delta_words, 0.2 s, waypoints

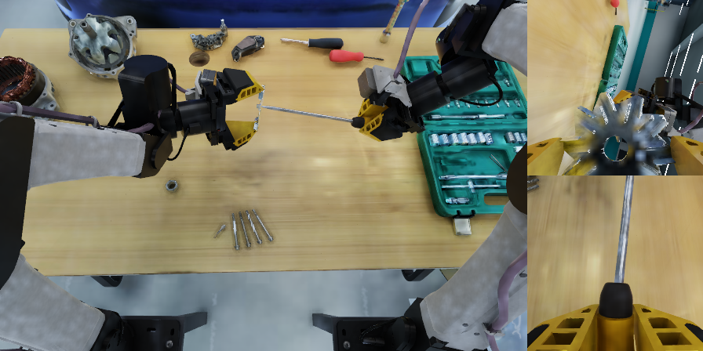R 193 456 303, -66 75 -2, -2 1 100, 22. L -13 431 318, 91 22 34, 12 -95 29, 76. Camera 550, 1 92 40, 100 -1 0

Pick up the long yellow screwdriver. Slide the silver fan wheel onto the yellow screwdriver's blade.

R up 4 away 2 tipaway 1 close 22 L right 15 away 5 tipaway 1 ccw 2 close 14
